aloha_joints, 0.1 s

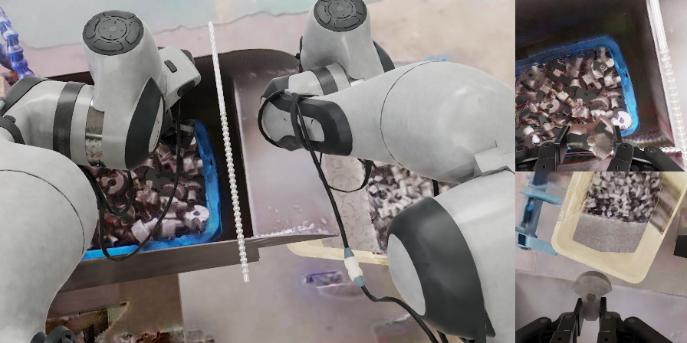R joints 16 13 -6 -135 2 148 90, 505 -163 788, 0 -2 -100, -99 -15 0, 20. L joints -6 -1 -9 -139 0 137 0, 463 120 868, 0 0 -100, -27 -96 0, 50. Camera 58 13 1855, 32 -5 -95, -14 -99 0
[-0.112, -0.024, -0.161, -2.428, -0.002, 2.393, -0.002, 0.56, 0.287, 0.231, -0.107, -2.356, 0.037, 2.584, 1.563, 0.22]

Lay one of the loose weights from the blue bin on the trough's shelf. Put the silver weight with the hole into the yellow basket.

[-0.136, -0.051, -0.188, -2.401, -0.001, 2.338, -0.078, 0.10, 0.226, 0.152, -0.124, -2.456, 0.064, 2.607, 1.431, 0.00]
